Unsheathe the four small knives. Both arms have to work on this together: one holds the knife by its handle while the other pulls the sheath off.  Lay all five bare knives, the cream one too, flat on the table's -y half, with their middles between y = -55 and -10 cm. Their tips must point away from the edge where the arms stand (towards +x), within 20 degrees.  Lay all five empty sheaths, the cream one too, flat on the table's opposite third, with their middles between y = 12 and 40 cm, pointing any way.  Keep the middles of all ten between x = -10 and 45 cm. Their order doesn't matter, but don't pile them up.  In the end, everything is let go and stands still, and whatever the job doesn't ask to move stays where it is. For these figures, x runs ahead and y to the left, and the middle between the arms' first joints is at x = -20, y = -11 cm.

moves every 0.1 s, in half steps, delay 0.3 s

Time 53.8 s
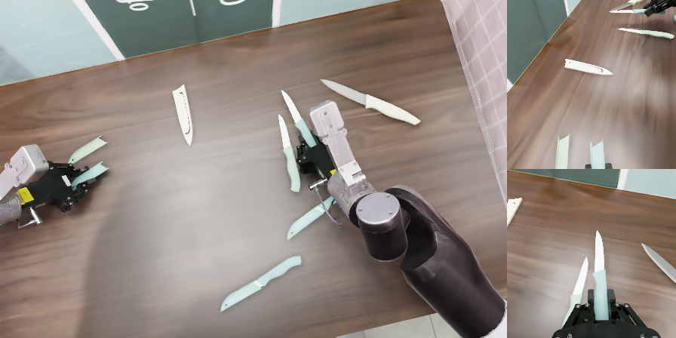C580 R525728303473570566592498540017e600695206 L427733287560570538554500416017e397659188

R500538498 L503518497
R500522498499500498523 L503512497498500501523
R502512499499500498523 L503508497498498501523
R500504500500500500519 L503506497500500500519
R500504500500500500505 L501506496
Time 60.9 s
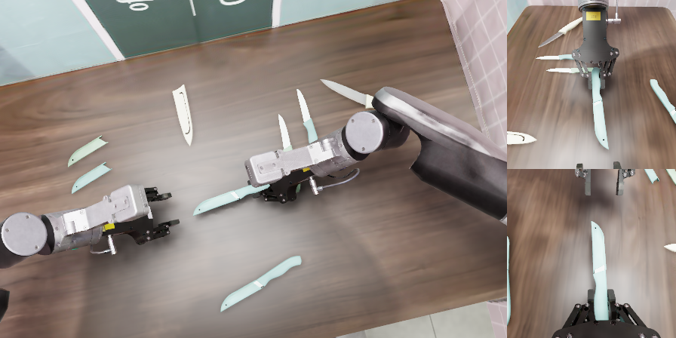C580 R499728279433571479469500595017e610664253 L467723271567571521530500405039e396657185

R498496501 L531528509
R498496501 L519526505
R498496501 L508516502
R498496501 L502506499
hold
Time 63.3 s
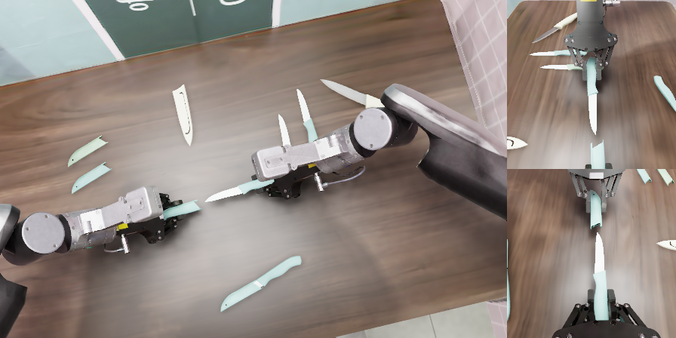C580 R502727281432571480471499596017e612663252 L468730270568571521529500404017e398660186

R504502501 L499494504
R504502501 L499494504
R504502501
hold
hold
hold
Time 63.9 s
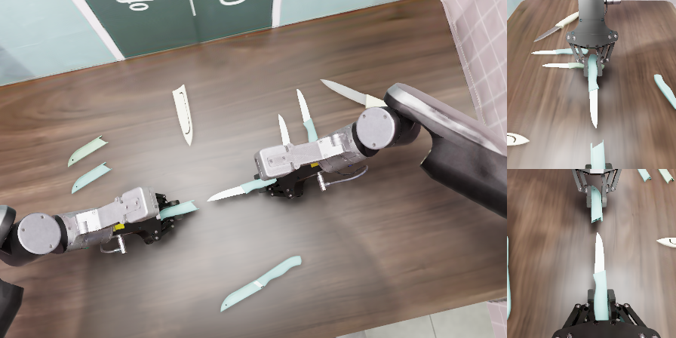C580 R503727281432571480471500596017e613662251 L468729270568571521530500404017e397660186

hold
R510502502500512500490 L492500500
R517502506500522500490 L483500502500496500490
R534502506500536500490 L468502505500492502490
R543502508500548500490 L460502505500492502490
R552506506499554498490 L447502506500490500490
R552506504498554500490 L439502506500488500490
R553506502498554500490 L433502507500486502490
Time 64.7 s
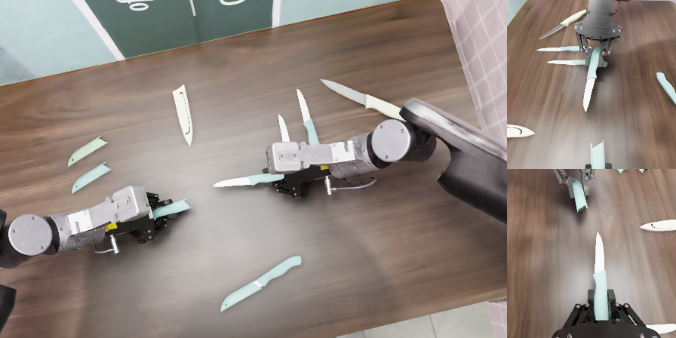C580 R507727284429570495493499600017e619662245 L464729271567571523532500405017e396658184

R555508502499556498490 L431502507500486502490
R553506502498556500490 L428502508500484500490
R551506502498554500490 L428502508500484500490
R551506503498554500490 L433506507500486502490
R547504503498554500490e505522462 L439508506500488502490
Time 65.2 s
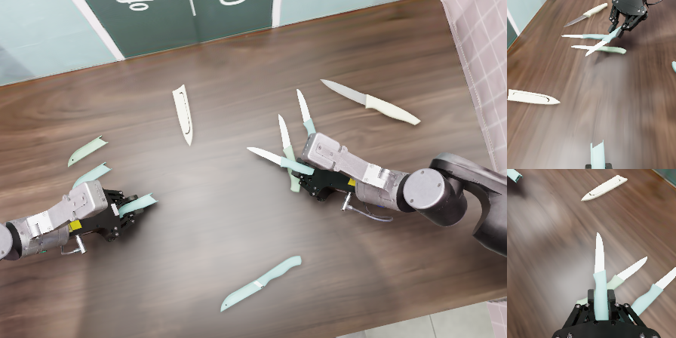C580 R521727288436570532544499590017e630659232 L448728273564570530542500409017e394655180

R547504503498554500490e496534462 L448514504500490500490
R543504500498554501490 L454520504500492500490
R539506501500550502490 L469526501500494500490
R534508502500546502490 L485530501
R523528499500536502490 L496530501e510524502
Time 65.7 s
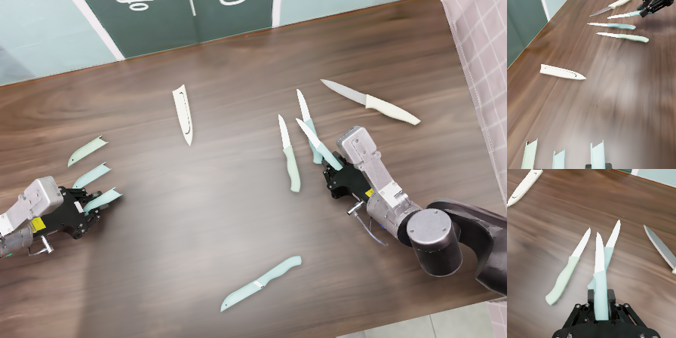C580 R535728292462571559583499555017e632663223 L433730275561570537552500414017e394653178

R513544499500524502490 L500530498e510522502
R507548496498512501490 L502520499
R501538496 L500516500
R497520495498500500523 L502512499498498501523
R497508495498498500523 L502508499498498501523
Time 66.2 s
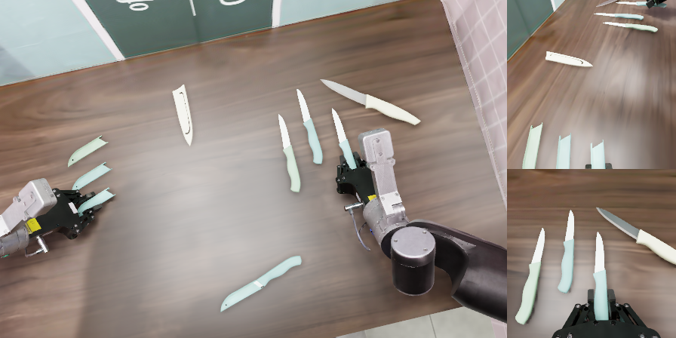C580 R543734293482570569597500525017e628672218 L430736275560570538553500416017e395656179

R497502497500498500520 L503506497500500500519
R499502498500500500505 L501506496500500500505
L501506496
L500506498
L500504498
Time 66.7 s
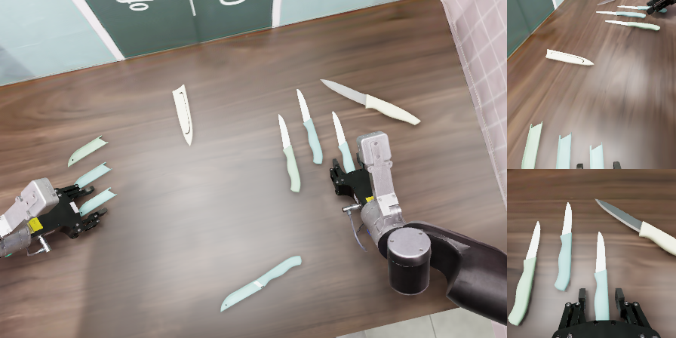C580 R543737293482571569597500525039e627673218 L430737275560570539554500416039e395657179

L500504498
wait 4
R499478498500498500500 L502478499
R499456496 L504454499500502500500
R488446483502474500500 L542440495500514500500
R473452465504452501500 L581434494502524500500
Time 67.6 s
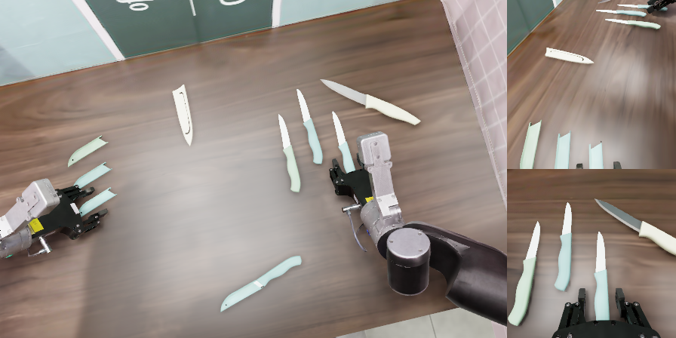C580 R543737292482571568597500525039e627672218 L430737275559571538554500416039e395657179

R477472456505446497500 L605448491502528500500
R475492449503442497500 L610466486502530500500
R473498447500442498500 L600478486502528499500
R475496449500442498500 L582482490500522498500
R472496451502442499500 L557486495500514500500
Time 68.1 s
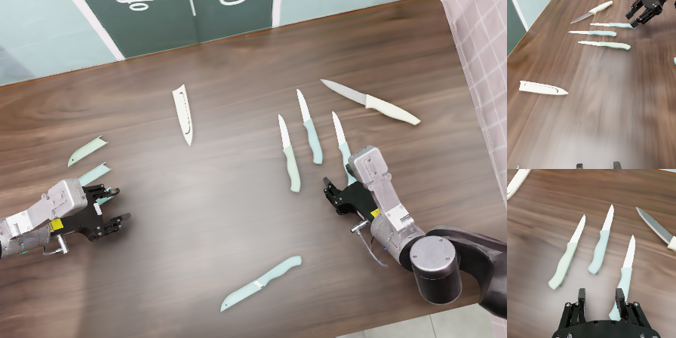C580 R536729283460570559583501556039e635660220 L446726272564571528540500408039e394654180

R476498453502444499500 L542488495500512498500
R474500453502444499500 L521494497500506500500
R473498455502444499500 L508496500
R472498454502444499500
R470496454504444501500
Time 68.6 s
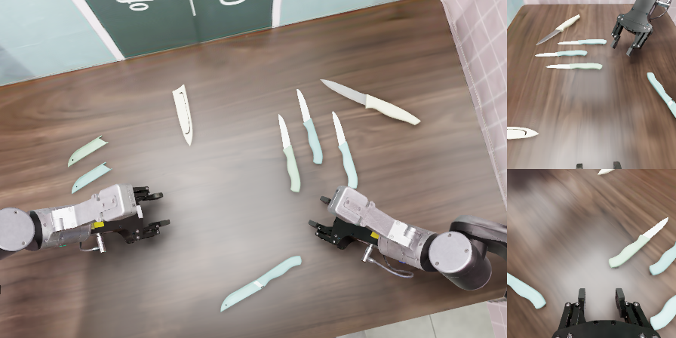C580 R528729267435571528541501591039e638650222 L462723270568571518526500403039e396657184

R467496455502446500500
R468494460502448500500
R470494470503456503500
R474494478503464503500e475536519
R481496483502474500500e478528513
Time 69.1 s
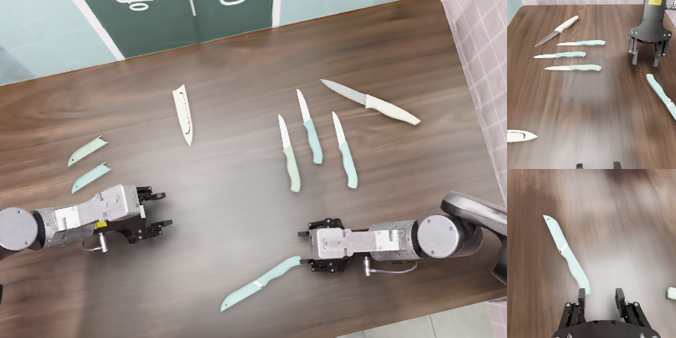C580 R521730252430571492490502599039e635655226 L463722270568571518526500403039e396658185

R484494490501482502500
R492496498501490502500
R497496503
R501496506
R501496504
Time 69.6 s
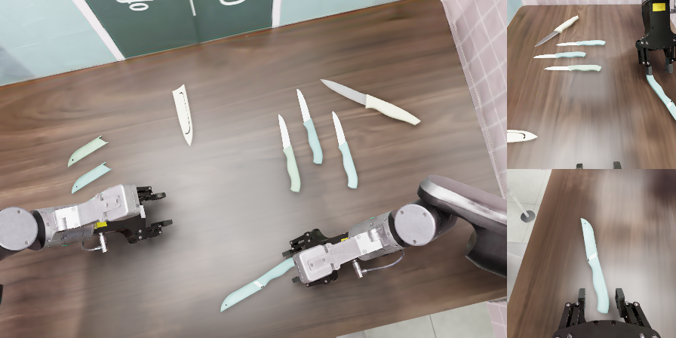C580 R516730245434571474464501593039e630661231 L463722270568571518526500403039e396657185

R499498504
R499498504
R501498504
R499498504
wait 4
R485514494
R472526489
R467534484
R471536483
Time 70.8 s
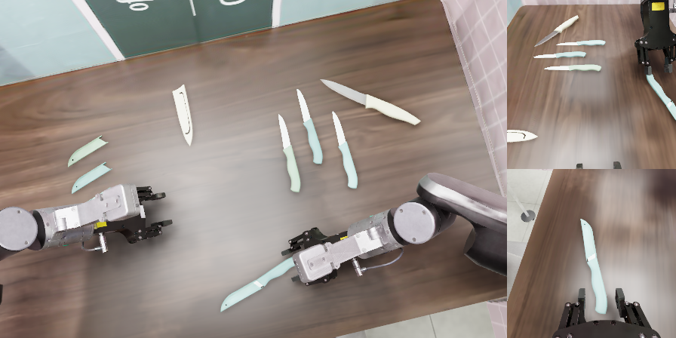C580 R516730246434571474464500593039e629662231 L463722270568571518526500403039e396657185

R480532487500500500495
R490524491500500500495
R495514495498500500462
R499506496498500500464
R501504496500500500477
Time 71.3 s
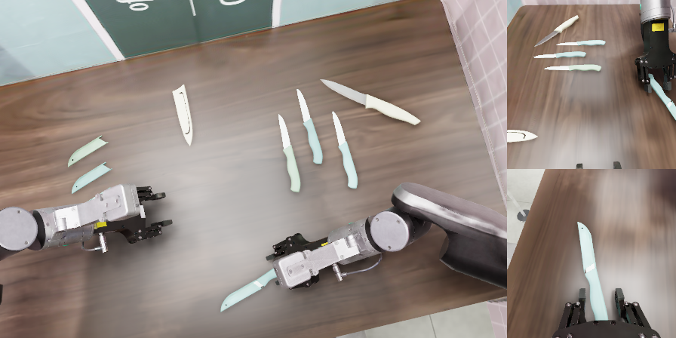C580 R509737244434571475464499593037e624669232 L463722270568571518526500403039e396657185

R501502496500500500482
R501502496500500500482
R501502496498500500482
R500484498
R500466500
R485452538502506500490
R474450570502512500490
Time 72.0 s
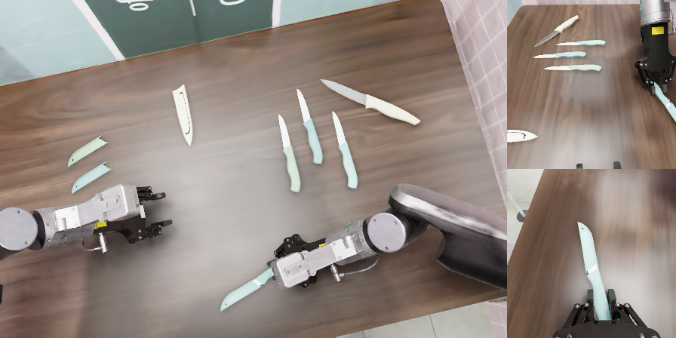C580 R509738243434571474464500593018e623669232 L463722270568571518526500403039e396657185

R461464596503516503490
R456480609503518503490
R458488601502518500490 L516500504
R460486591500516502490 L533500510
R468488575500512502490 L553500512
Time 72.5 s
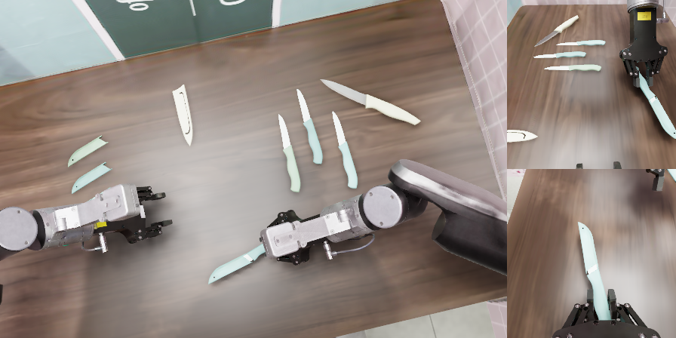C580 R504730257433571480472500596018e620670237 L463722270568571518526500403039e396658185

R473490564502510500490 L560500514
R479490545502508500490 L553500512
R484492533501506502490 L541500509
R491494521 L524500503
R496494509 L512500501
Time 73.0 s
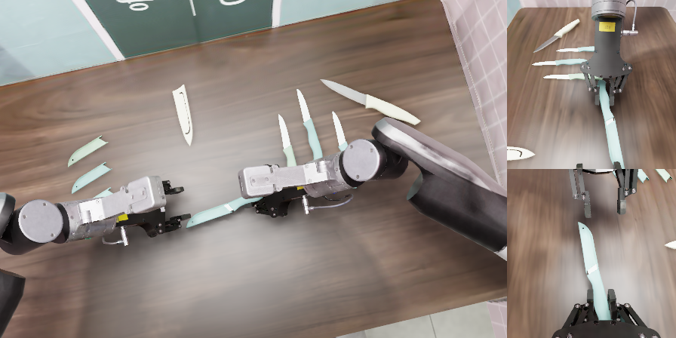C580 R497728276431571488484500599018e611674243 L472723273568571518526500404039e398661189

R497494505 L504500499
R497494503
R497494503
R497496503
R497496503
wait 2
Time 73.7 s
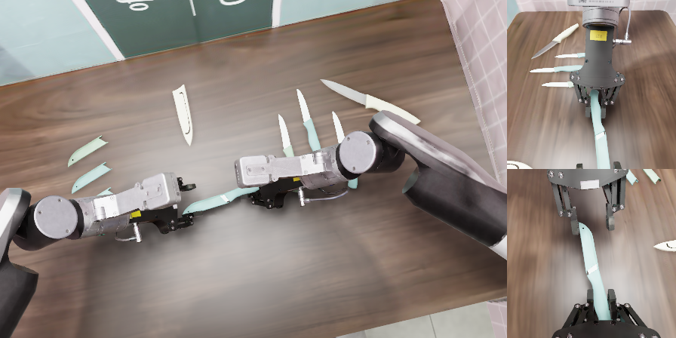C580 R496728279430571490486500599018e609674244 L476722274568571518526500403039e400662191

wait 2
L513510497500494498500
L528520496500486498500
L526530494500488500494
L517530498500496500494
L506520499500500500462
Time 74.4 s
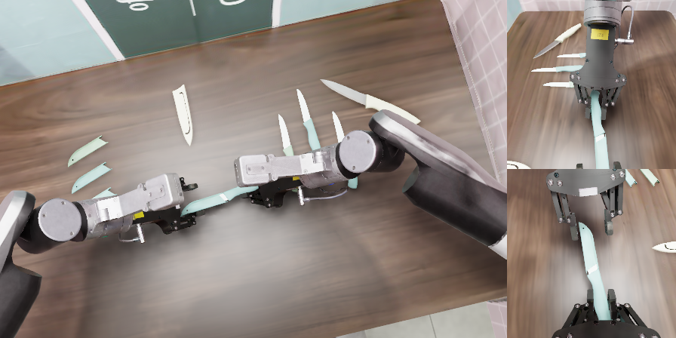C580 R495727279430571490486500599018e609674244 L477724274567571521529500404039e400663190

L502508500500500500465
L498502500500500500478
L498502500500500500483
L498502500500500500483
L498502500500500500483
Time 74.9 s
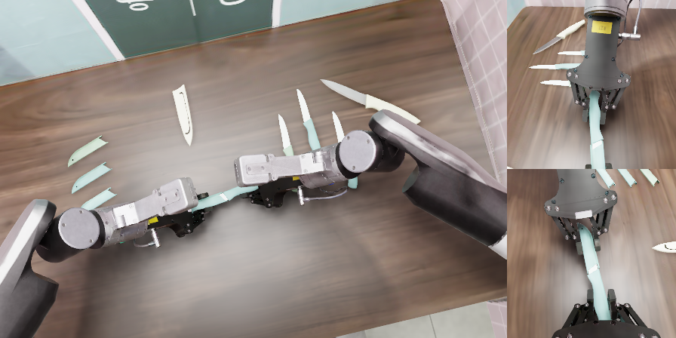C580 R495727279430571490486500599018e609674244 L480728273567571523533500405017e401666189

R506500501 L489502495
R514500503 L481502494
R526500510 L460500487
R534500512 L448498484
R536502514 L446498485
R534504512 L451498489
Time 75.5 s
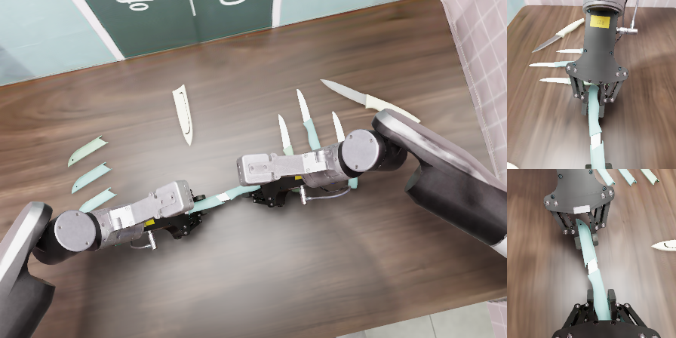C580 R497727279430571490485500599018e610673244 L478729272567571523532500405017e401665188

R521504505 L470498495
R510504500 L487498501
R503502497 L497494503
R503502497 L497494503
L497494503
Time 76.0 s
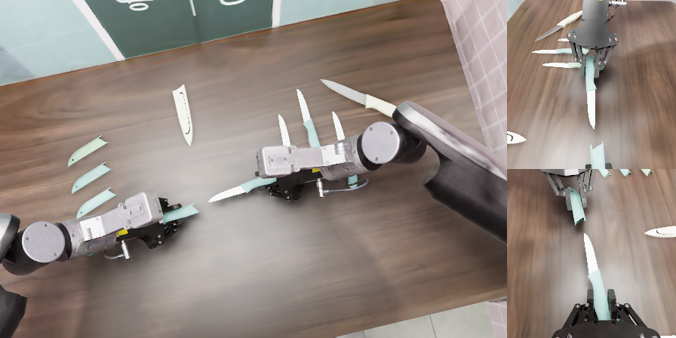C580 R503727282430571490486499599018e614671243 L469729269567571523532500405017e397661183

L497494503
L500496502
hold
hold
R521500507500512500490 L492498500500498500490
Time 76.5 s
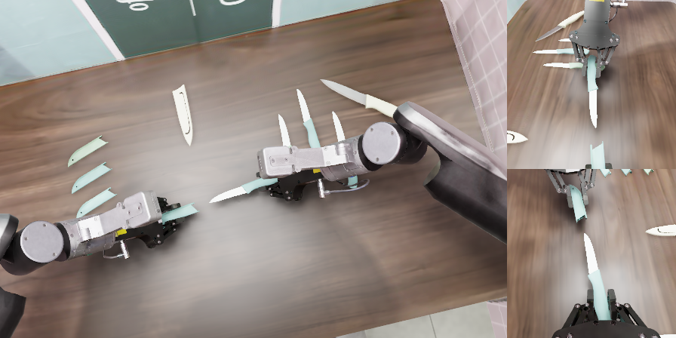C580 R503727282430571490486500599018e615671242 L468729269567571523533500405017e397660183

R542500514500524500490 L484500498
R577506522499540498490 L470502495500494500490
R597508526499552498490 L463502493500492500490
R613510528499556498490 L448504492500490502490
R615512525499556498490 L443502491500488502490
R618512523499558496490 L433504489500488502490
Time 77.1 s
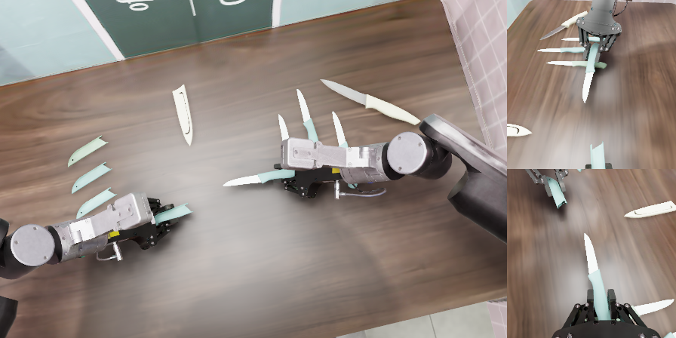C580 R513726286429570506508499600018e622668235 L465728268567570525535500406017e396658181

R616512521497558497490 L429504486500488500490
R616512521497558497490 L429506488500486502490
R616514523499558496490e527448461 L429506488498486501490
R614512522499556496490e521454470 L437506489498488501490
R613514518496556499490 L439510488500488502490
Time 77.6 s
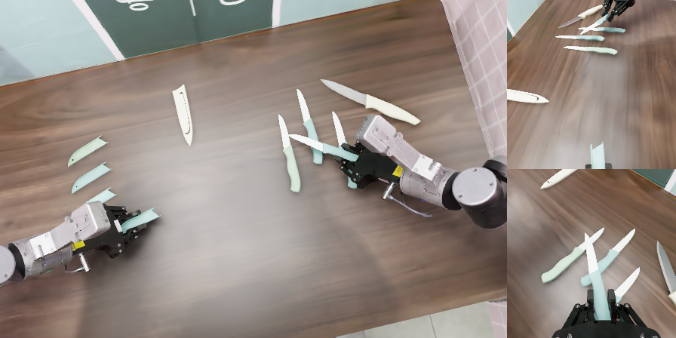C580 R542726296442570542559500581018e637655219 L450728266564570531544500410017e393652174

R614512520497558497490 L449516490500490500490
R612510522497558497490 L455524492500492502490
R602510521499552498490 L470528495
R598514521500550498490 L481532495498496500490
R576532518500538500490e491556467 L493532494
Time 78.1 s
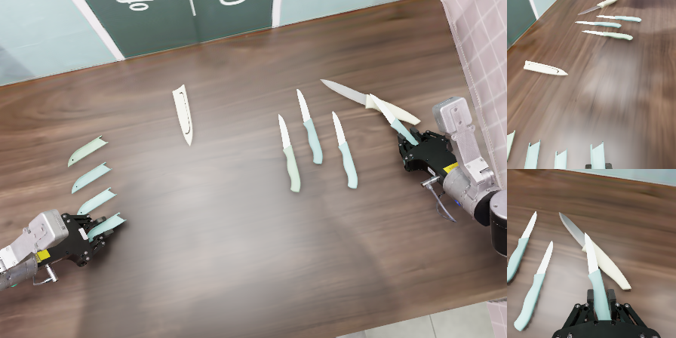C580 R571728304472570565592500539018e642644213 L436730263561570537552500415017e392647170

R551548512500526500490e484570470 L501532494
R525546506500516502490 L503524495
R507536504 L503520495
R501518502500502500523 L501514496500500502523
R502508500498500500523 L501510496500500502523
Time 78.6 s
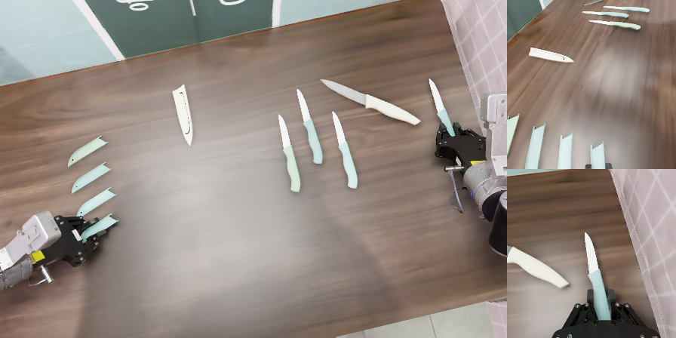C580 R590734308496570571600500506018e641651208 L432736263560570539554500416017e392649170

R502504500500500498519 L503508495498500500519e503510495
R502504500 L503508495e503510495
R502504499 L502504499
R504504499
R504504499
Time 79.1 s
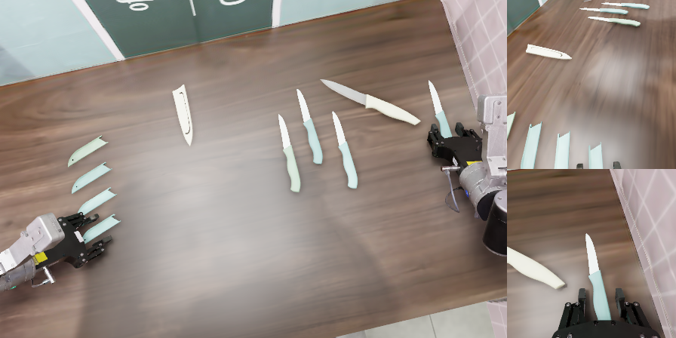C580 R590737308497570571600500505039e639655207 L432738263560570538554500416039e393650170

R502502499
hold
hold
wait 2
R500480498498498500500 L500478502
R498458500 L501456502500498500500
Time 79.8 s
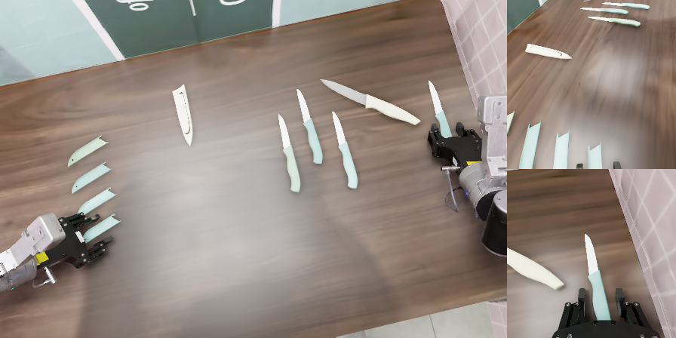C580 R590737308497570571600500505039e639655208 L432738263560571538554500416039e393650170

R479448510496476499500 L525448533502476500500
R462454514492454500500 L546454558502454500500
R459472517491446496500 L568474559502450499500
R461492518490444491500e497486530 L571492564502448500500
R460492524491446494500 L581498566500446498500
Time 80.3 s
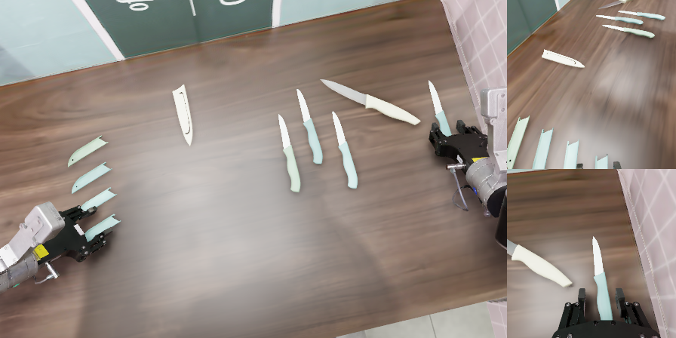C580 R587731308488573567599501516039e641648211 L435731268553571546565500424039e393649169

R456484531493448496500 L583494568503446497500
R454484530495450497506 L585492569503446495500
R454482530497454497506 L586494571501444494500e623650545
R461484526497462497500 L582494570501446494505e648640551
R466484523499468498500 L582496564502448492505
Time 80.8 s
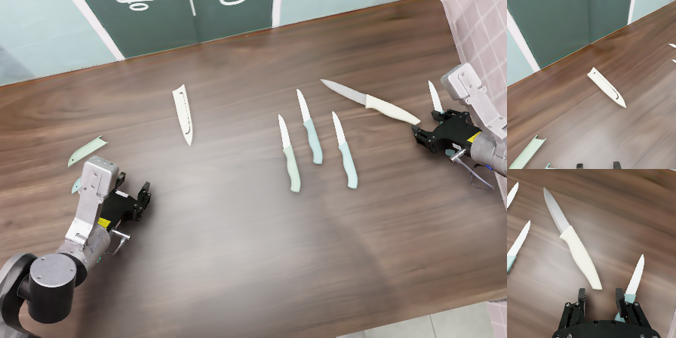C580 R577731310464582545578500562040e640646218 L450730285521572566595503468039e402666173

R475486519500476498500 L567496555501458494500
R480488516500484498500 L559494546503466495500
R488490509502492500500 L541496534503476497500
R492492506 L536500523501484496500
R498494501 L515498514500490498500
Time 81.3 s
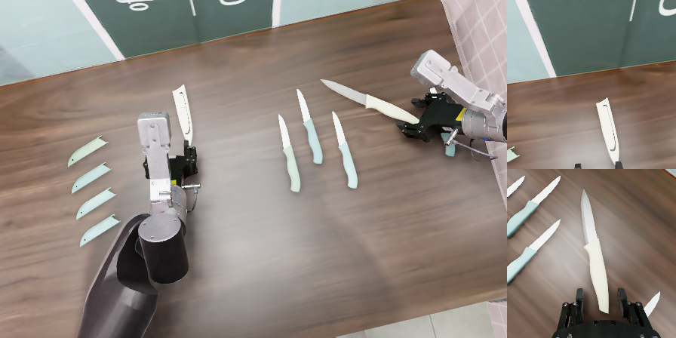C580 R570731313457585529556500583045e635654226 L465730300490571570599502513043e434693186

R498496501 L509496506
R498496501
R498494501
R498496501
R498496501
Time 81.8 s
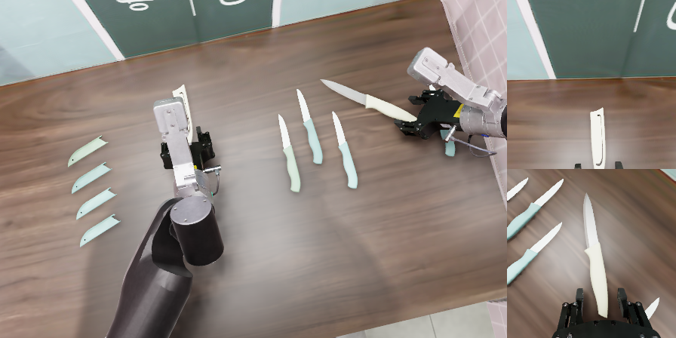C580 R569730314456585529554500584045e634655227 L470730304483571569597500524043e445696192

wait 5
R486502509 L498508518
R474504516 L494514536
R469518518 L492520552
R471530518 L491522557
R481536510 L493522548
R489534504 L493522537
R498528501498500500493 L497522522500502502493
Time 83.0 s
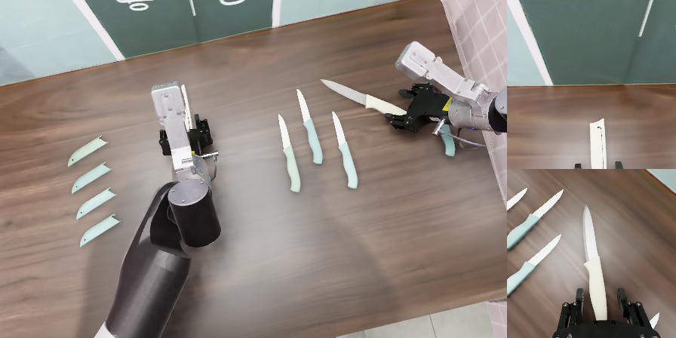C580 R564731318455585530554499584045e632658230 L469733312483571568597499524043e445694197

R498522500498500500493 L498518510500502502493
R500512500498502500460 L501510502500500500460
R500506498500502500461 L502504500500500500462
R502504500500500500474 L502504499500500500475
R502504499498500500478 L500502500500500500478
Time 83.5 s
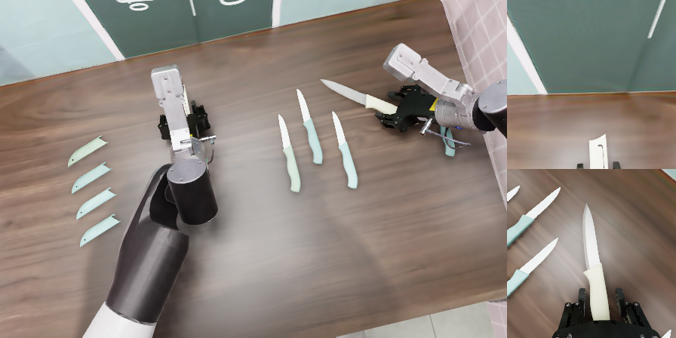C580 R562737319455585529554500584033e628663232 L467738319483571569597500524031e445693203

R504504499499500498478 L502502499500500500478
R502504499499500498478 L502502499500502500478
R500482498 L500488498
R500460498 L499474496
R500446502 L501462488
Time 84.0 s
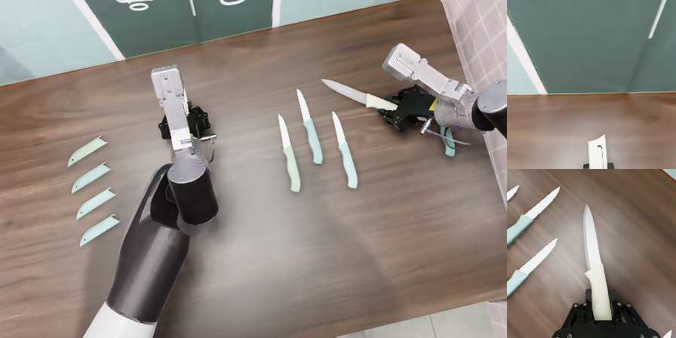C580 R562737319455585529554500584022e628662232 L468738319483571569597500524022e445693203

R501448504 L498456481
R501468504 L501464480
R501486504 L498474481
L496488489
L495496497
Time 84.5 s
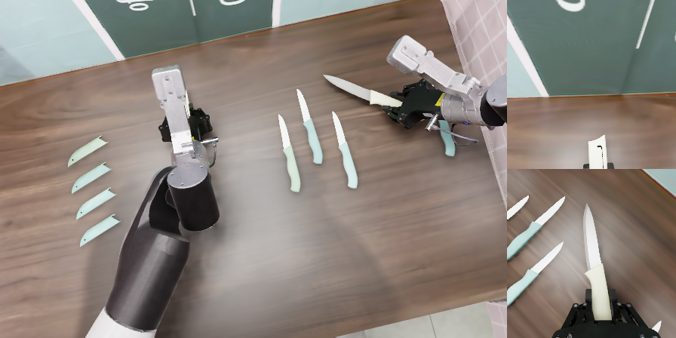C580 R562729318456585528554500584022e630659232 L469731316484571569597500523022e445693201

L494498499
L494498501
L494498501
L496498501
hold
hold
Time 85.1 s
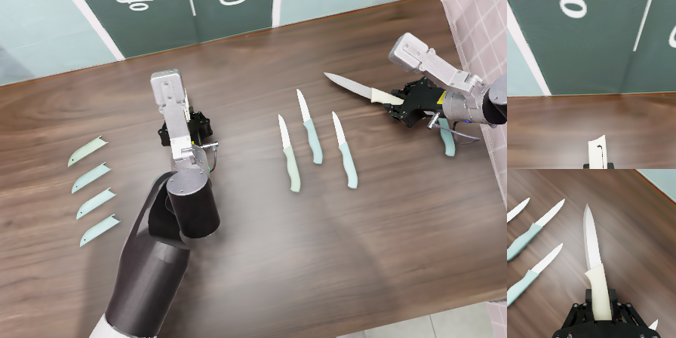C580 R562728319456585528554500584022e630659232 L469729314484571569597500523022e445694199

hold
R501500494502508500490 L478500499
R500502490502516500490 L457500500
R503508478498526500490 L422502500500502500490
R502508472498534501490 L400502499500504500490
R500508465498538501490 L375500498500504502490
R501510461498544500490 L375498498500506502490
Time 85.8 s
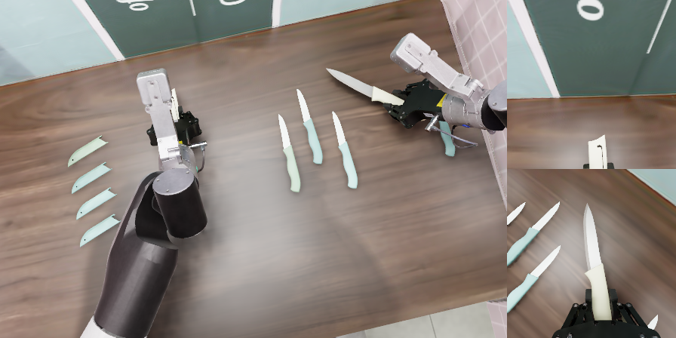C580 R563727318459585533561499579022e631661229 L463728314485571569597499522022e441693198

R497510458498546501490 L371498499
R494512455499544504490e463572440 L369500498500502502490e437466477
R493510459499544504490e457564445 L369500498500504502490
R498508465498542501490 L369502498500504502490
R493516468499536504490 L379506499
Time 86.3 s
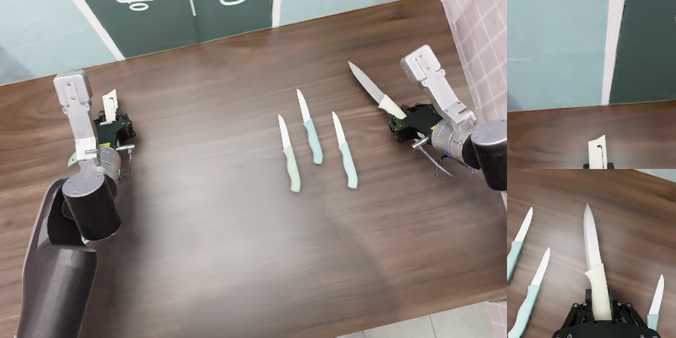C580 R564727311475585547587498549022e626674217 L434729314488571570598499517022e422686193

R492526472499534504490 L389510499501502502490
R495538478497522503490e493506484 L426530499
R493546486499512504490e524482502 L452548495
R510542492 L486548497
R502534492 L497536497
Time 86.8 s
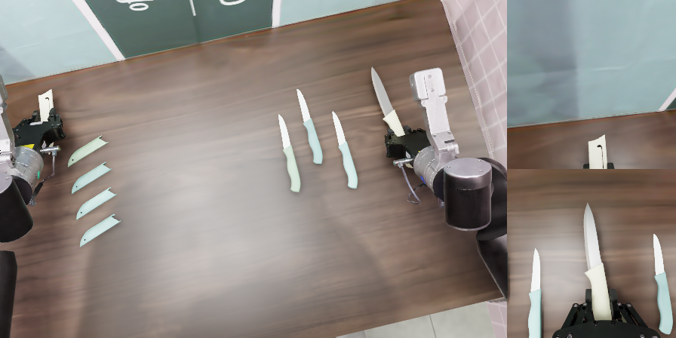C580 R564731304491584553598500517022e614688205 L405730314491570571599499514022e410676190

R501520496498500500523 L508522500498502500523
R501512496498500500523e520484513 L506512499498502500523
R501506496498500500520e518484512 L506506499500502500519
R506504499499500498505 L506506499500502500505e508508500
R502506499 L506506499e508508500
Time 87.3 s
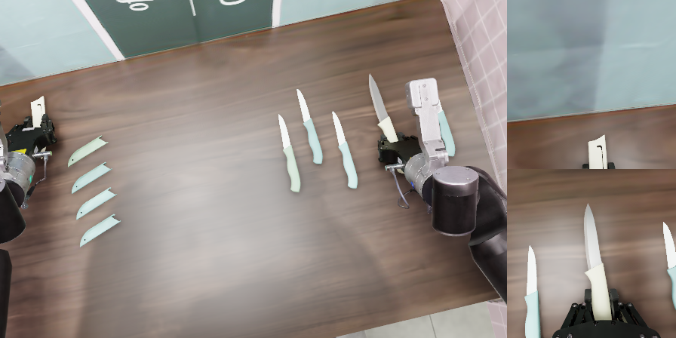C580 R564737303492585553599501514032e617685206 L401737314490570570599500514032e410676190

R502506499 L506504499
hold
hold
hold
hold
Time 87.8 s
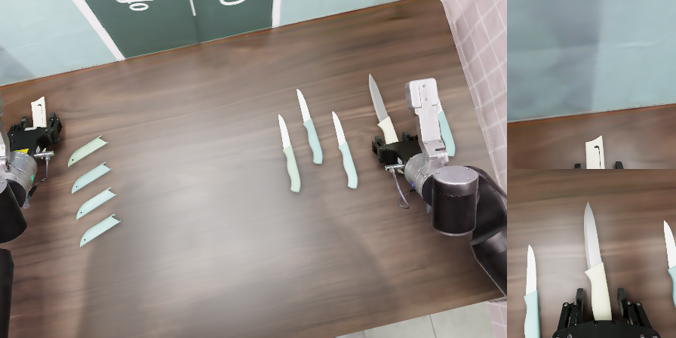C580 R564738303492585553599500514044e619684207 L401738314491570570599500513044e410677190

hold
hold
hold
hold
hold
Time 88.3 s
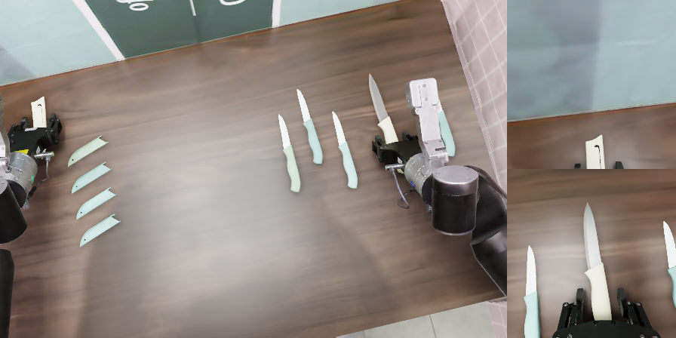C580 R564738303492585553599500514044e619684207 L401738314491570570599500513044e410677190

hold
R500486498 L500484500
R500470498 L500468500
R500446490502500500508 L498444489500500502508
R500430482504500501508e527474500 L499432477500500502508
R503440470504498501516e540464495 L499440467502500500516
R510452465505498497512 L501456461502500500512
R506468466502500499513 L500474463501500502513
R502476474500500500508e526470494 L500480471501500502508
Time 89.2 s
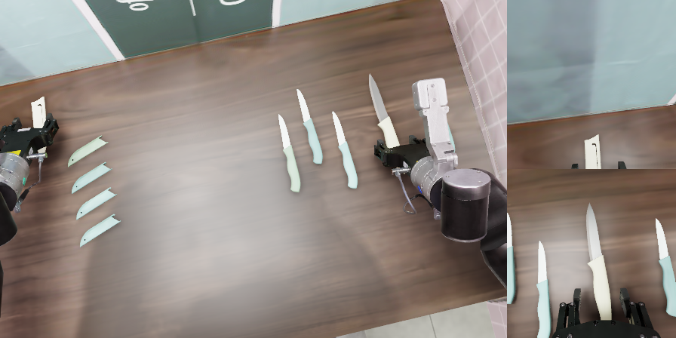C580 R564729299492585551599501514053e621681207 L403728310491571570599499513053e408675186

R503486486500500500505e522474503 L499488485
R503492497 L497494495
R498494500 L496498499
R498494501 L498496501
R498494501 L498496501
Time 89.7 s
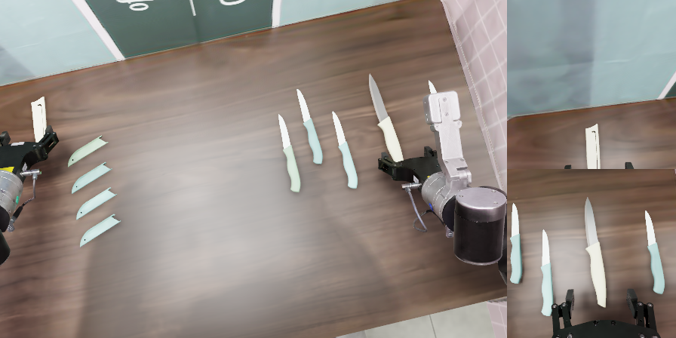C580 R566723293493585552599500514068e627675205 L403722304491571570599500513068e406673179

R498494501 L498496501
R500496502 L498496501
hold
hold
hold
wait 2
